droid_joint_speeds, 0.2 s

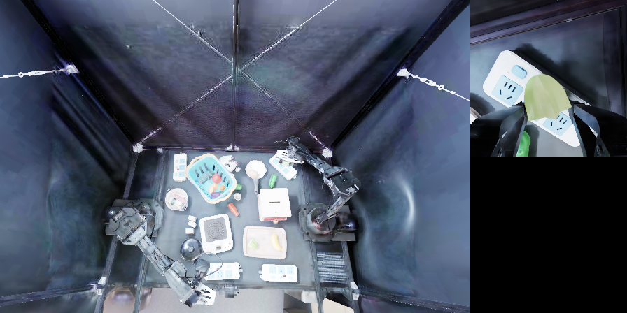R joints -66 8 26 1 51 36, 329 -312 49, 7 4 -100, -22 -98 -5, 43. L joints -42 19 -16 0 81 -119, -325 121 185, -6 -7 -100, 24 97 -8, 62. Camera -223 3 1253, 44 -1 -90, 2 -100 2

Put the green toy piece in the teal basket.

[0.00, -0.12, -0.12, 0.01, 0.26, 0.00, 0.39, 0.00, 0.00, 0.00, 0.00, 0.00, 0.00, 0.00]
